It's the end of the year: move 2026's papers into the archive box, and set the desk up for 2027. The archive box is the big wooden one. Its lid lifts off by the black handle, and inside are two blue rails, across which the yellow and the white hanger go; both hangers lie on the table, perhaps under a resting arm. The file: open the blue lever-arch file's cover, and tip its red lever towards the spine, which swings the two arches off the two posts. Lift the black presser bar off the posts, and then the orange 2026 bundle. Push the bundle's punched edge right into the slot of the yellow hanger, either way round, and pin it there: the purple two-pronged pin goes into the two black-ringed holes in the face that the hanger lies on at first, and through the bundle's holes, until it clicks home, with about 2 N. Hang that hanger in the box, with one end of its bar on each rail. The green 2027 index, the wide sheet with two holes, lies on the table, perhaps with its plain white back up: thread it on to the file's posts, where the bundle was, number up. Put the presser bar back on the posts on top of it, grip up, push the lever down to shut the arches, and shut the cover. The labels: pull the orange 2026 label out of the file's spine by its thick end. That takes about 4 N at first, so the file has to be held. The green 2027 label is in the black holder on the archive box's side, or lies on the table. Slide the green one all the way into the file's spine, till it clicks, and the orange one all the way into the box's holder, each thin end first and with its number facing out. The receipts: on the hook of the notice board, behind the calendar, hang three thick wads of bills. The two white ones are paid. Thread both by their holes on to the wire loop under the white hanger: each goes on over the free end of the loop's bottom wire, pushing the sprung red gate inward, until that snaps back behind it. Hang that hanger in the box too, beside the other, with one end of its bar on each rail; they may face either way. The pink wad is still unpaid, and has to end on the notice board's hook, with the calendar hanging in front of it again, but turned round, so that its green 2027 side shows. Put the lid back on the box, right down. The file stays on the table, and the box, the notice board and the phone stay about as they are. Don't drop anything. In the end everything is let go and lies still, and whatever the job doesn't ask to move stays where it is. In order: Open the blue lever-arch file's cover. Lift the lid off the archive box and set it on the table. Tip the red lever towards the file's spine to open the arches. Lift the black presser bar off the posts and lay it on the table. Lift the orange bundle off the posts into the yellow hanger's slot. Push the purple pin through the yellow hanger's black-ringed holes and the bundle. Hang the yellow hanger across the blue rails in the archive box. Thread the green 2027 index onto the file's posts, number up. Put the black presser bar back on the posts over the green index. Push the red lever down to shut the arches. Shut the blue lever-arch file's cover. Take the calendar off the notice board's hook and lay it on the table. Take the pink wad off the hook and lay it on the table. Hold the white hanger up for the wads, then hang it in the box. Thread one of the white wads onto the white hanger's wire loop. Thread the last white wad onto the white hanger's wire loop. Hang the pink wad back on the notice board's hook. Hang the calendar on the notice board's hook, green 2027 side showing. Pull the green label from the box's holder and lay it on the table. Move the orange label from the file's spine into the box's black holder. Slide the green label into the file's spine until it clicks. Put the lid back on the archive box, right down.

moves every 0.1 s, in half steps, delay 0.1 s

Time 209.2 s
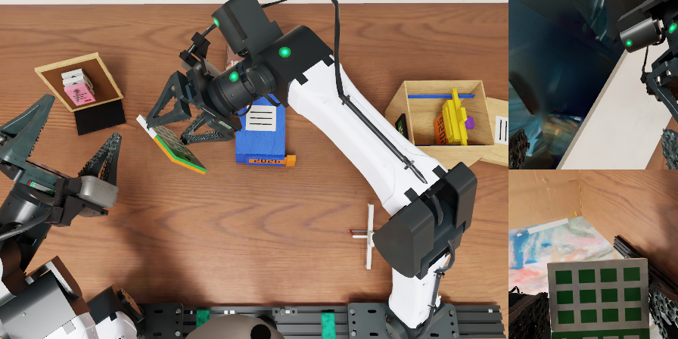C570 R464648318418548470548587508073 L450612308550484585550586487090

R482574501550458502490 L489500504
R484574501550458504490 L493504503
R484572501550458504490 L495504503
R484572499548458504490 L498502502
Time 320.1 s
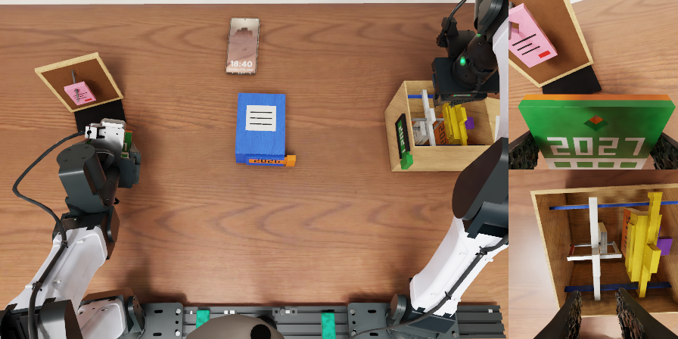C570 R587677345501600501600499500025 L428693336491552585597523496074

L464486520533472475490
L465486518533472475490
L465488518534472475490
L463490518534472477490
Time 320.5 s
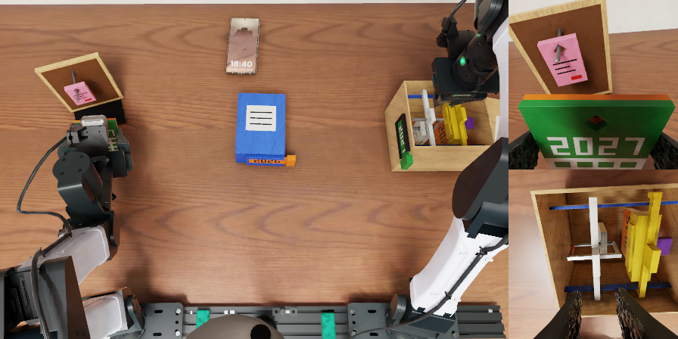C570 R587677345501600501600499500025 L422689341484532593598513513074

L461492518532472479490
L471494515521480483490
L480494513510488487490
L491480519509496493490
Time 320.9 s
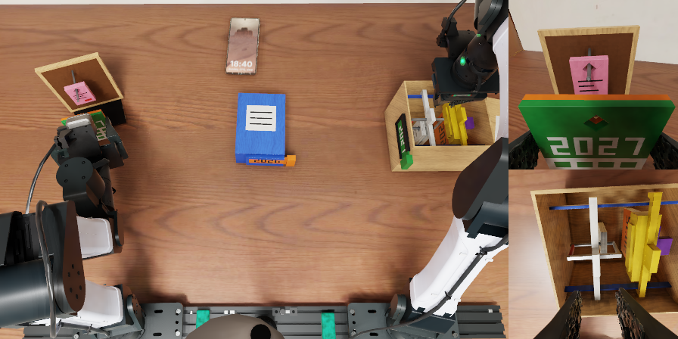C570 R587677345501600501600499500025 L418688344475520595597503525074

L495468530513500496490
L494472537511500496490
L492480539507500497490
L492484533505500497490
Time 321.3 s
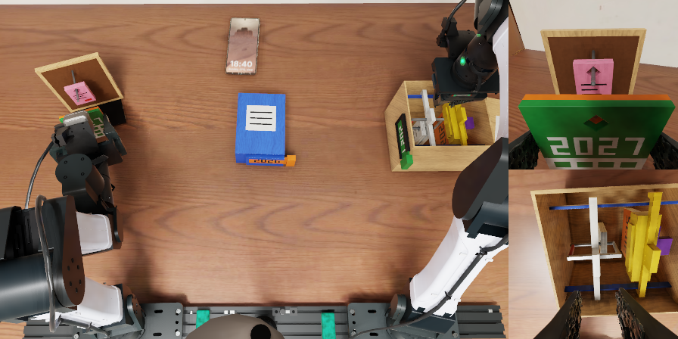C570 R587677345501600501600499500025 L417688346474519595596501527074

L494492525
L494494521505500497490
L497496520503500496490
L497492520
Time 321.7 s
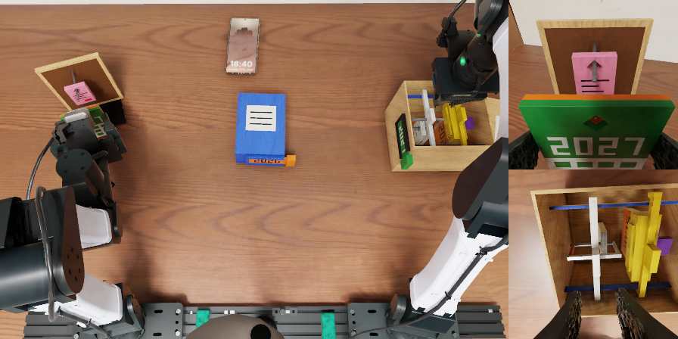C570 R587677345501600501600499500025 L416690347473522594596501527074

L497490520505500497490
L497486518
L497478518509502497490
L497476520508502499490
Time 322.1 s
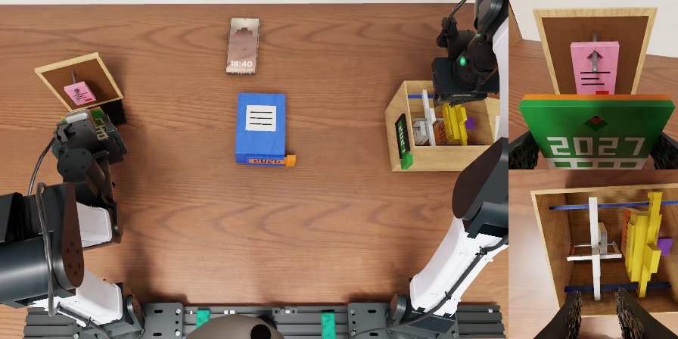C570 R587677345501600501600499500025 L416692347473524593596501527074

L497476520508502499490
L499476520508502499490
L500482514506502499490
L501490508
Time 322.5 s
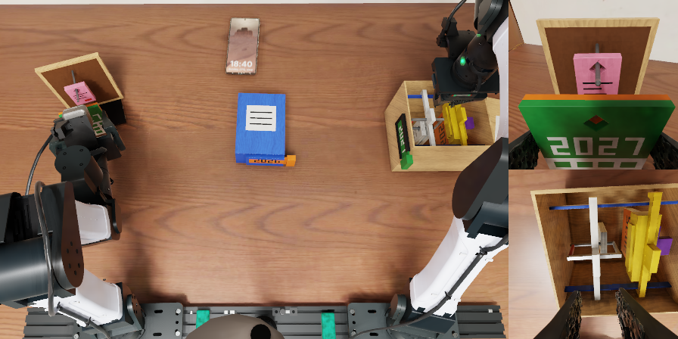C570 R587677345501600501600499500025 L415690349473522594596501528074

L501494504
L504496503
hold
hold
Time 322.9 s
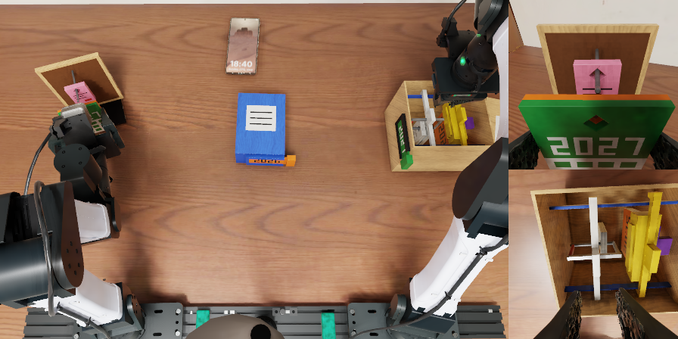C570 R587677345501600501600499500025 L415689349473521594596500528074

L501496506
L500496512
L499494516504502501490
L498498510
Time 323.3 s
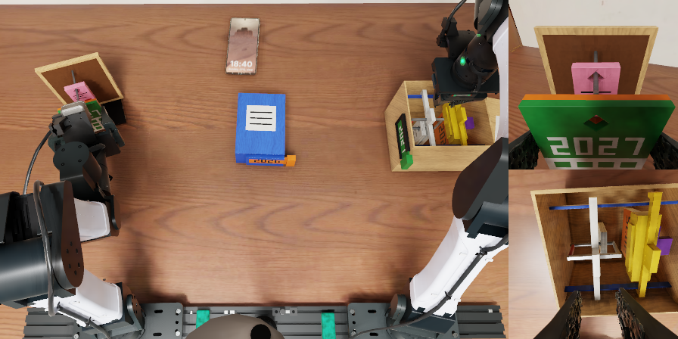C570 R587677345501600501600499500025 L415689351474521594596500527074

L499504504
L500506500
hold
L500504500
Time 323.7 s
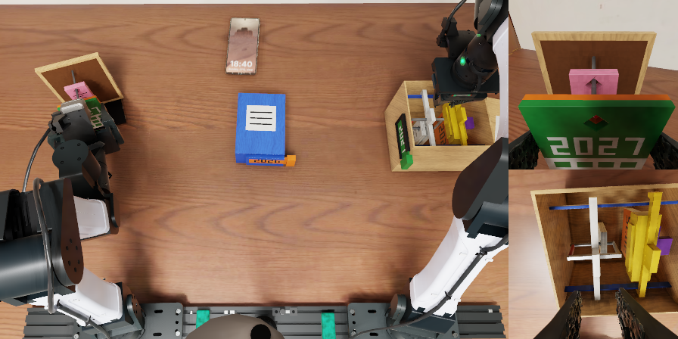C570 R587677345501600501600499500025 L415688351474520595596500526074

hold
L500504500
hold
hold
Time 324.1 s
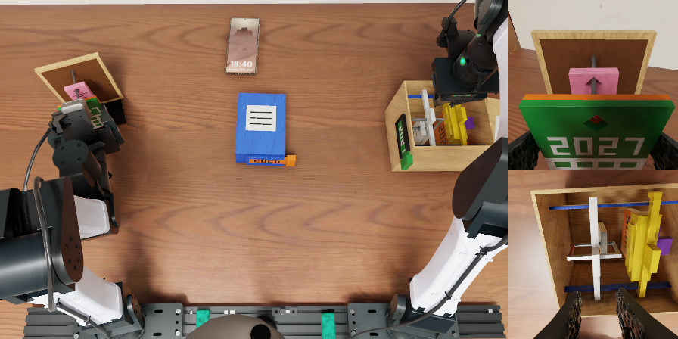C570 R587677345501600501600499500025 L415689351474520595596500526074

L498502500
L498504500498498500490
L498504500
hold
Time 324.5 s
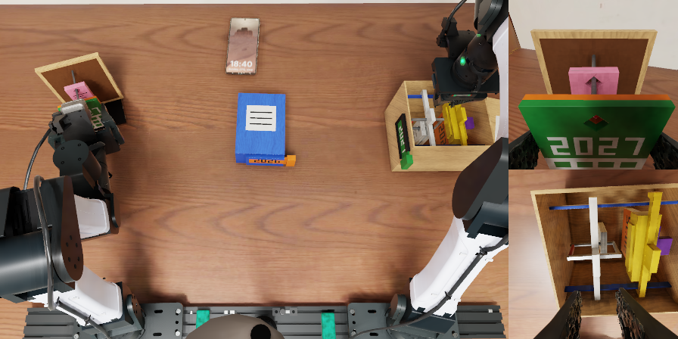C570 R587677345501600500600499500025 L415689351474520595596500526074

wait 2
L496502501
L495500503
L495500505
L495502507
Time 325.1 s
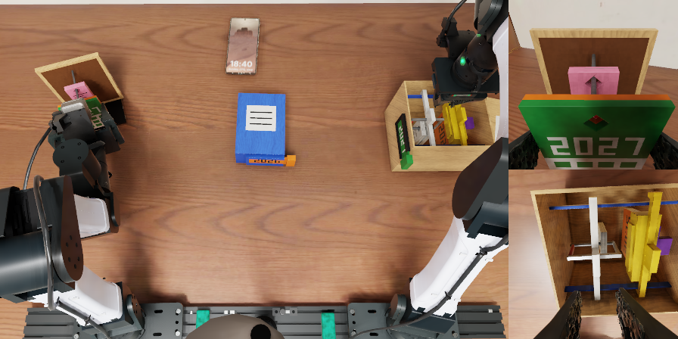C570 R587677345501600500600499500025 L415689352474520594596500526074

L494506509
L494506509
L495504505
L496504501
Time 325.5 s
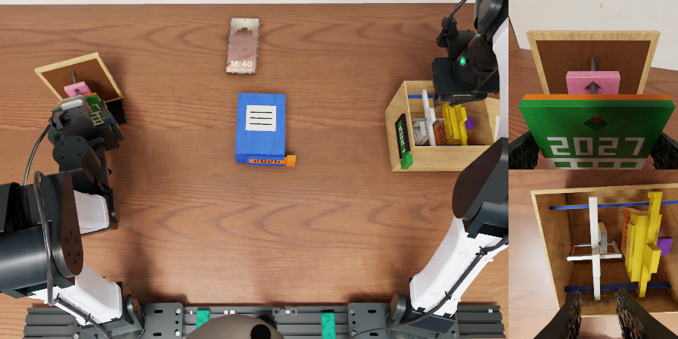C570 R587677345501600500600499500025 L414689354474520594596500526074

L498504500
L498504500
L498504500
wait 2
L497502506
L494504511
L494504513
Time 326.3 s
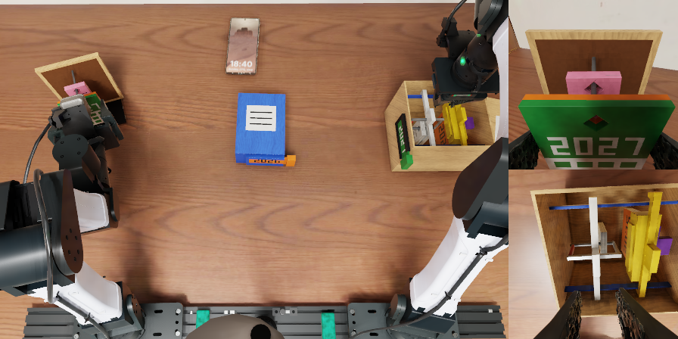C570 R587677345501600500600499500025 L414689354474521594596500527074

L495502515
L495502515
L495498517
L496500512
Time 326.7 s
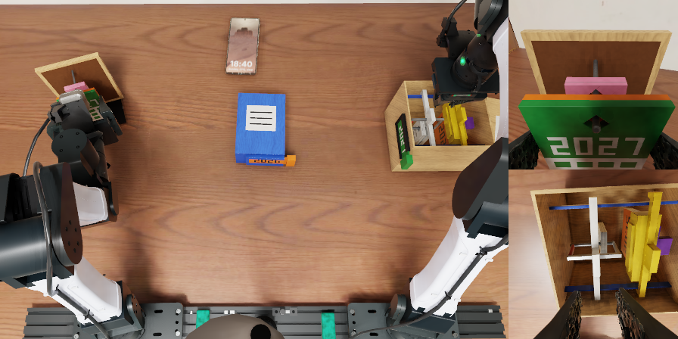C570 R587677345501600500600499500025 L413690357474521594596500527074

L499498506
hold
hold
hold
L500498500500502500519
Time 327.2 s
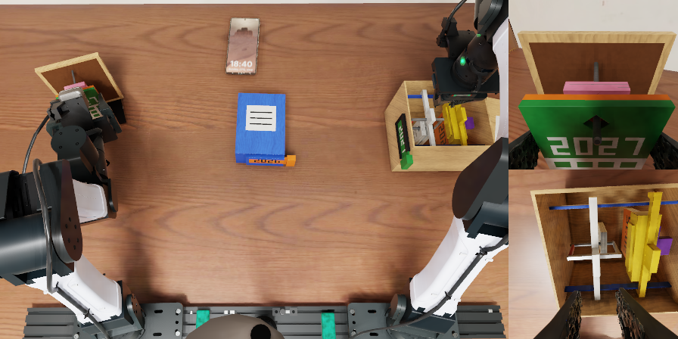C570 R587677345501600500600499500025 L412690358473521594596500527074

L500498500500502500519
L500498500500502500517
hold
hold
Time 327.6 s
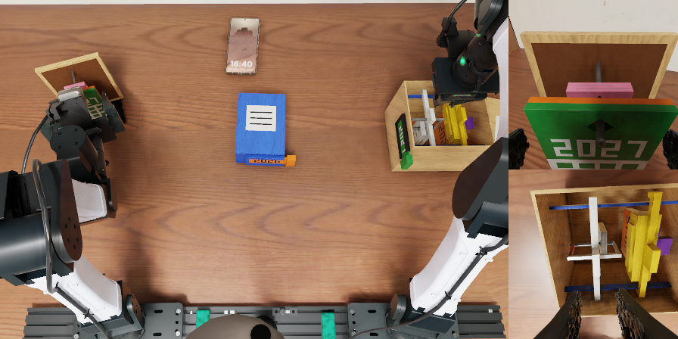C570 R587677345501600500600499500025 L412690358473521594596500527092

hold
hold
hold
hold
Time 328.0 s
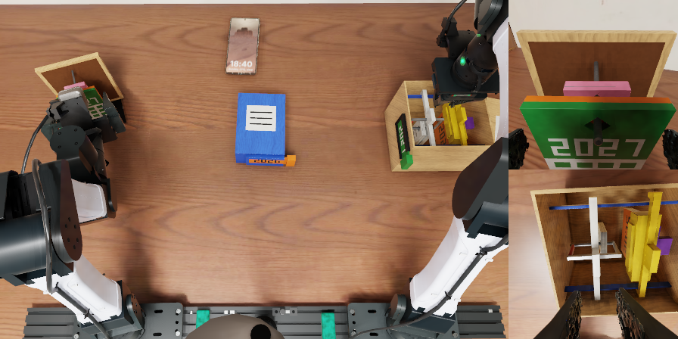C570 R587677345501600500600499500025 L412690358474521594596499526092

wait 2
R488492488508500501507 L511498480
R478484472517502505507 L521496461
R465474452532502505500 L526496431498498502500
R455460440544502505500 L526496415
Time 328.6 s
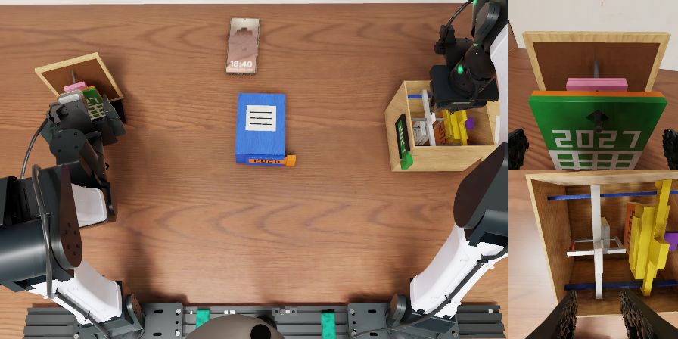C570 R586679342501600503600499500031 L413689355474521594596499526092

R461464451534500506500 L521498435
R465482454527500507500 L543498462493508503460
R468506458525502506500 L568500481489520504460
R464516445525502506500 L586490484493528505460
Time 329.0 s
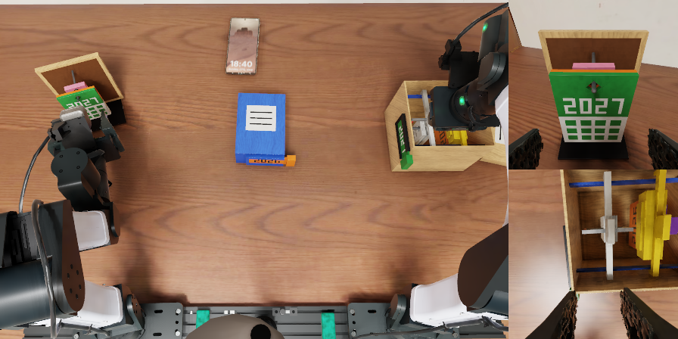C570 R582674333501597523600499499031 L418687347476522595597500524062

R464512445529500507500 L590480493497530506460
R464516449529500507500 L591482499497532506460
R464526449527498509500 L595478503499534506478
R470522463519498507500 L574478506501526506500
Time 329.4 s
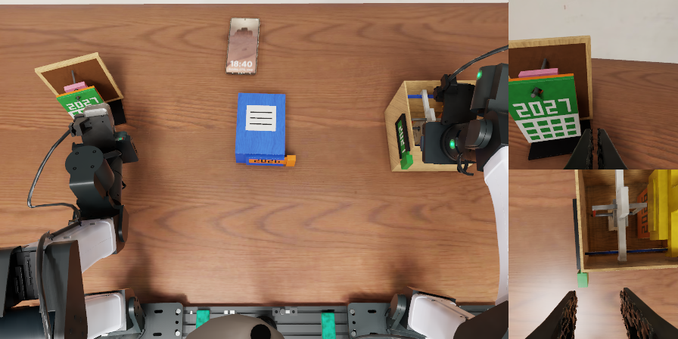C570 R578678324501592538600499499031 L431684346490524597600502510002

R469528465521498508500 L577474511503528505500
R471536467525498506500 L586474510501530504500
R467548454525498508500 L598474508501534504500
R471536465519496507500 L580476507503528505500
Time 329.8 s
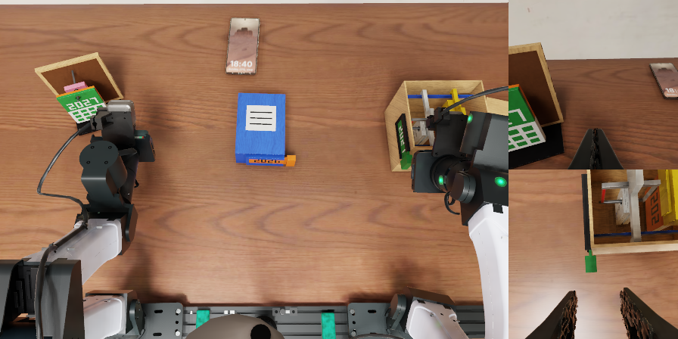C570 R575684317501586550600500499031 L443681347504526597600503495000

R479522482509496508500 L580482507501528504500
R484510499503498507500 L586492506497530506500
R487508504501498506500 L600492506497536504500
R489506504 L576494504499528504500
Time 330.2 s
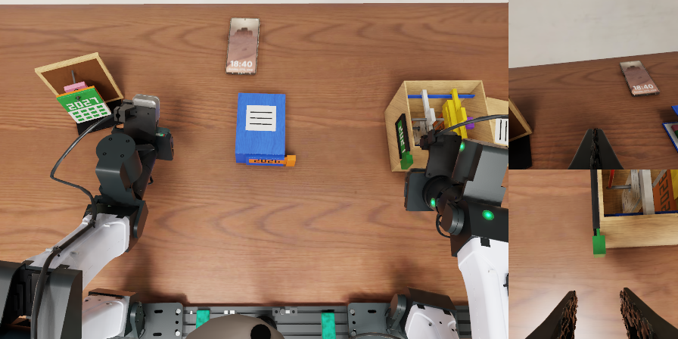C570 R573687313500584554600501499031 L455679348518527595598504481000

R491508505499498504500 L578500505497528504500
R495510505500500502500 L586502504495530505500
R497510506 L601498504495534505500
R497508504500500500500 L579498503497528504500
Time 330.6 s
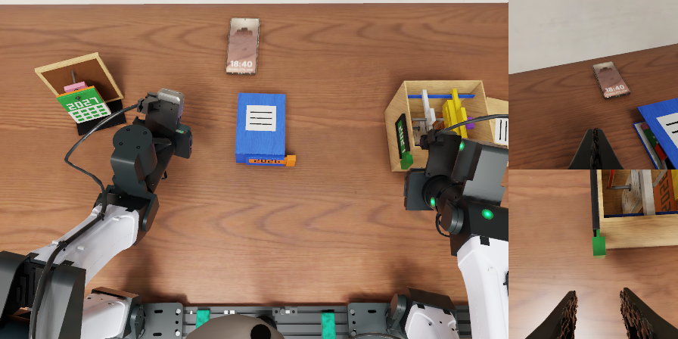C570 R573688313500584554600501499031 L467678349531528591594504467000

R499510508 L581498501499528504500
R500510512502502498500 L589502501497532504500
R501510516 L603500501497536504500
R498510510 L581500501499530504500
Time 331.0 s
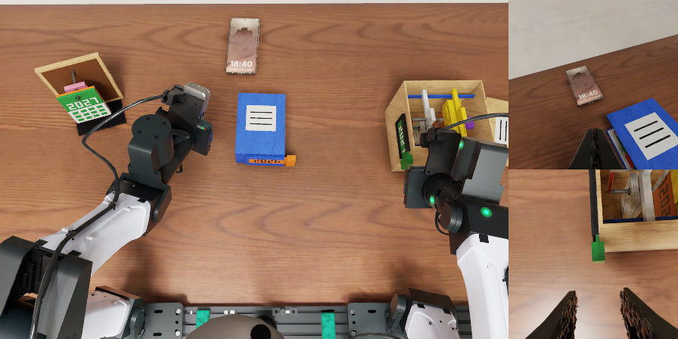C570 R574688315500583556600501499031 L479677349543529585589504454000

R498510512 L581502499499530504500
R498510514 L589502499497532504500
R497510516500500498500 L604502499497536504500
R496508513 L584500498500530502500
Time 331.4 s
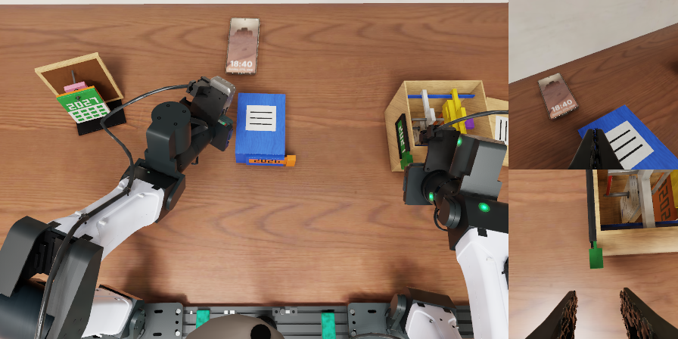C570 R574689317500583555600500499031 L491676350555531578581504441000

R497506508 L584502496500530502500
R497504506 L590504495497534504500
R495504503 L604504495497538504500
R495504503 L584504494500532502500
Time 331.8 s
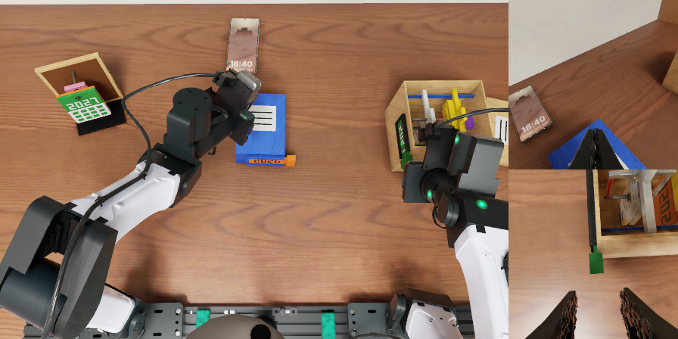C570 R574689317501583555600500499031 L503674351565532569572504430000

R495504503 L584504492500532502500
R498504502 L590506493500534502500
R498504500 L607504493500538502500
L587508490500532502500
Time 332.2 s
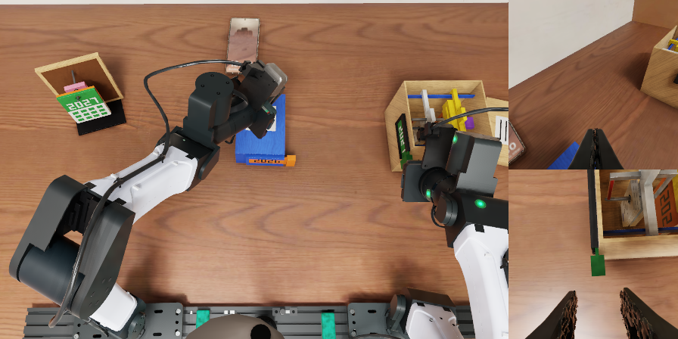C570 R574690318501583556600500499031 L516673352575532558561503421000

L585508490500532502500
L591510491500534502500
L605508493500538500500
L583512487500530500500
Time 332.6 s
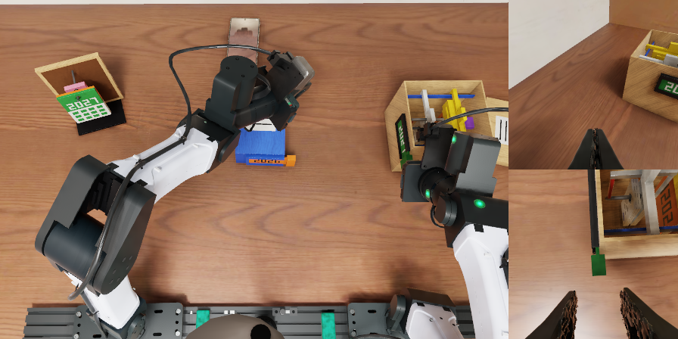C570 R574690318501583556600500498031 L528672353582532547548503413000

L583512487500532500500
L589514488500534502500
L605514491500538500500
L583516485502530500500
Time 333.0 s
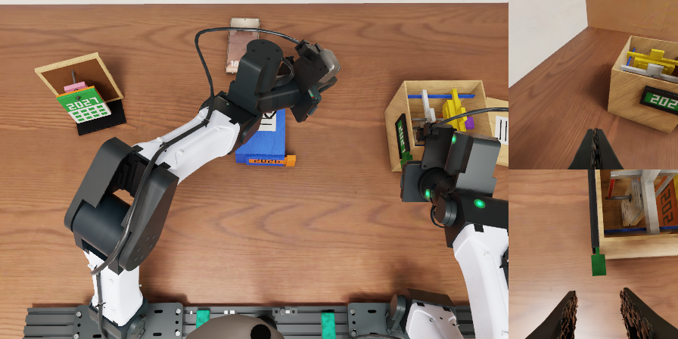C570 R574690318501583556600500498031 L540672355588532534536502407000

L582520485502530500500
L587522488500532500500
L603524493500536500500
L580526485500530500500
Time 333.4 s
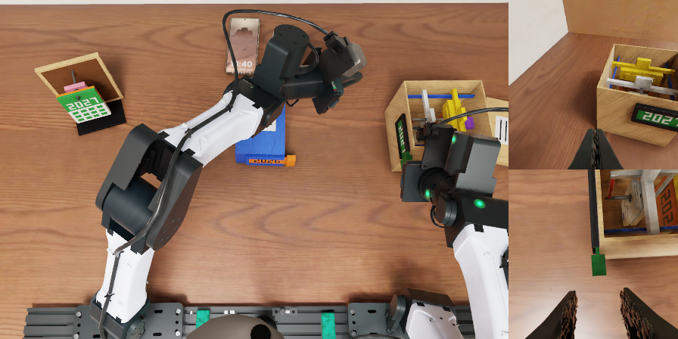C570 R574690318501583556600500498031 L552672356592531522523502403000

L577530486500530500500
L581532491500530498500
L584536496500530498500
L577544488498520502500
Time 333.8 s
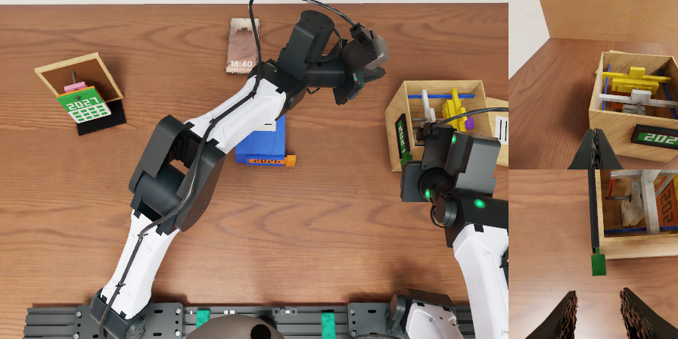C570 R574690318501583556600500498031 L562673358595530511511501401000

L569540487498510502500
L555528487
L549528486
L542532489
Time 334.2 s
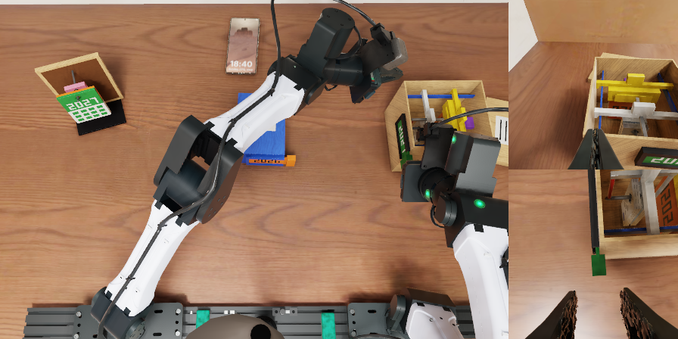C570 R574690318501583556600500498031 L571675358595530505505502400000

L540538490495500503500
L538542488493500505500
L531540487493500505500
L530538491493500503500
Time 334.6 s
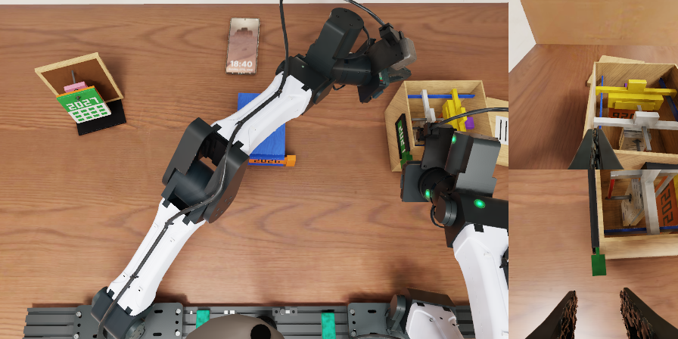C570 R574690318501583556600500498031 L574676359595529505505502400000

L529536495
L531538497
L529540495495500503500
L526538490495500503500
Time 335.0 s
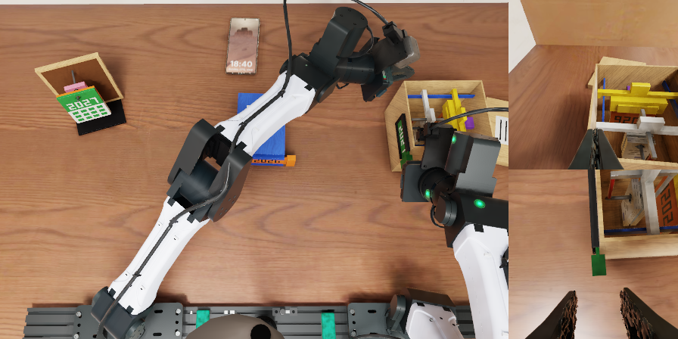C570 R574690318501583556600500498031 L576676360596529505505502400000

L522536487495500503500
L520534487495500503500
L520534487495500503500
L520534487
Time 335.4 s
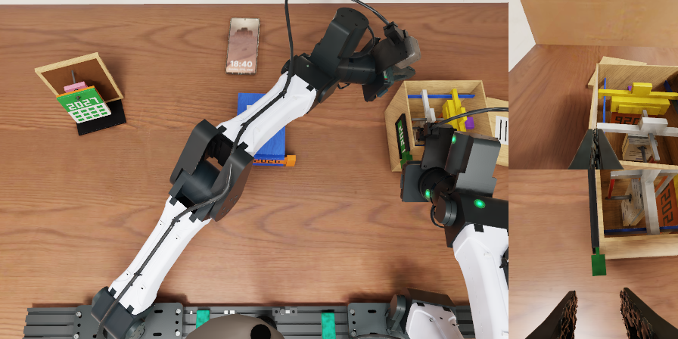C570 R574690318501583556600500498031 L577677360596529505505501400000

L516530488
L509518493
hold
L499496504
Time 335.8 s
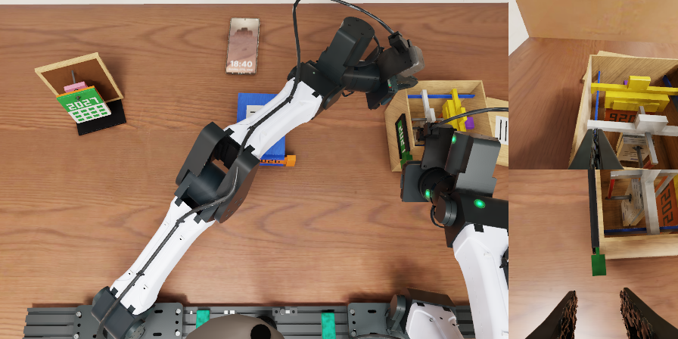C570 R574690318501583556600500498031 L579681358595531504504499400000

L497498504
L497498504
L498498502
L498498502
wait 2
R502510511 L497504508
R503520519 L496508512
R501530518 L497526508500500502500
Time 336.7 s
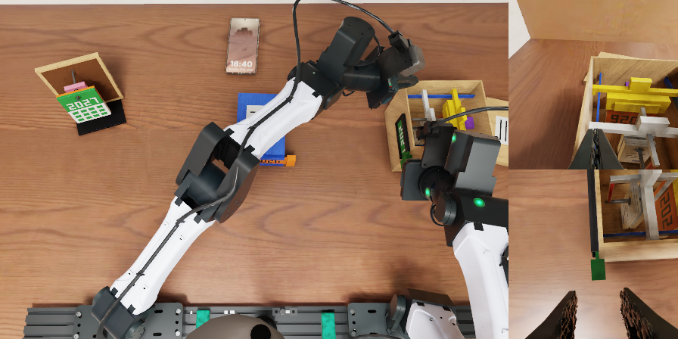C570 R574690319501582557600499498031 L580681358595530504505500400000

R500532514498500502500 L497550504
R500524510 L494564501495500507500
R499518506 L488574498490498513500
R499514504 L487574496487498516500
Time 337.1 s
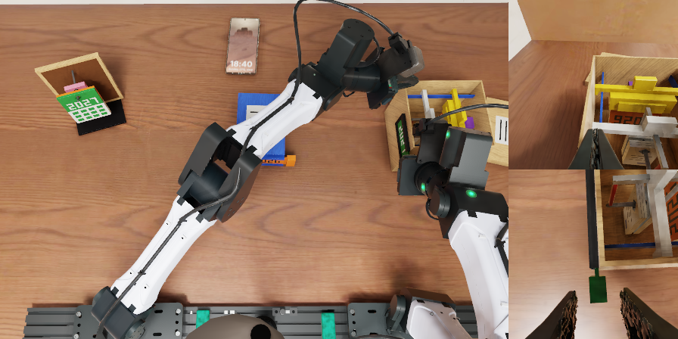C570 R574694322501583556600500499031 L580683359596529505505500400000

R500510502 L487572496487498516500
R500510500 L487570496488498514500
R500508500 L487574496487498516500
R500506500 L485582495485498516500
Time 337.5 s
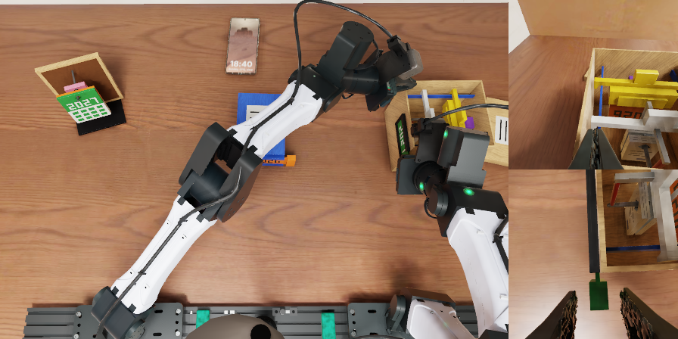C570 R574696323501583556600500499032 L580685359595530504505499400000

R500506500 L485586493485498518500
R500506502 L485592493483498517500
R500506500 L483596493483498519500
R500506498 L483596493483498519500
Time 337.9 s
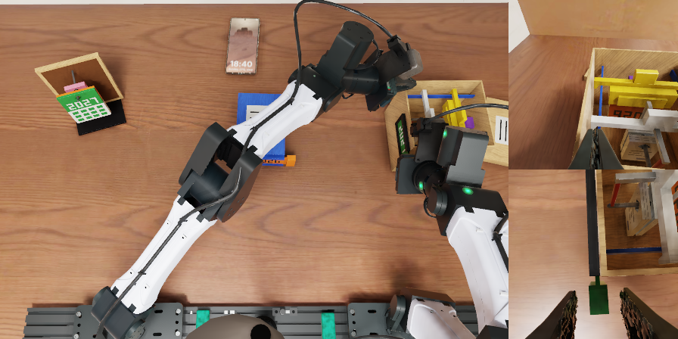C570 R574696324501583556600500499032 L580685359595531504505499400000

R500504498 L485594493483500517500
L485594493483500517500
L485594493485498518500
L485594493485498518500
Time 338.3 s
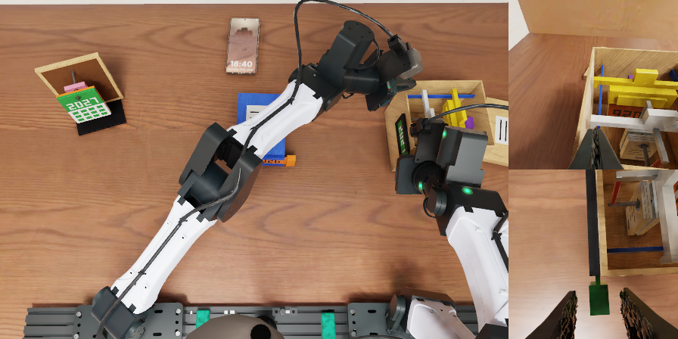C570 R574697324501583556600500499032 L580685359595531504505498400000

L485596493485500518500
L485596493485500518500
L485594493485498516500
R502500500500500500495 L485594493485498516500
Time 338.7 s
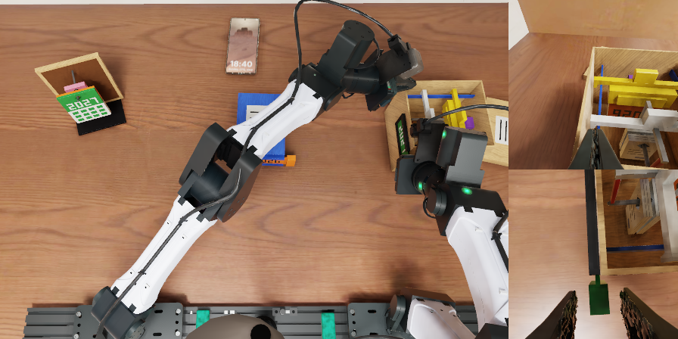C570 R574697323501583556600500499032 L580685359595532504505498400000

R504498501500500500495 L483598493483500517500
R504498501500500500495 L483598493485500518500
R504498501500500500495 L485592493485500516500
R504498501500500500495 L485594493485498516500
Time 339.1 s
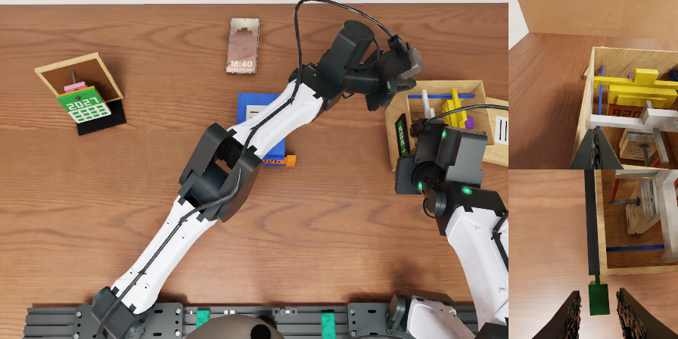C570 R574697323501583556600500499025 L580685359595532504505498400000

R504498501500500500495 L485592493485498516500
R504496501502500500495 L485594493485498516500
R502496500502500498495 L485594493485498516500
R502496500500500498495 L485594493485498518500
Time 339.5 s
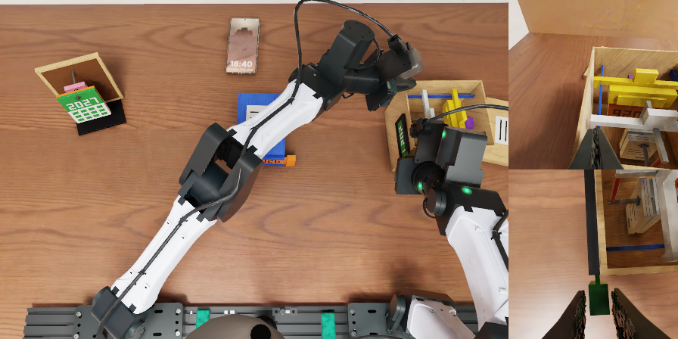C570 R574697323501583556600500499018 L580685359595532504505498400000

R502498500500500500495 L483596493483498517500
R502496500502500500495 L485592493485498516500
R500496502502500500495 L485594493485498516500
R502496500502500498495 L485594493485498516500
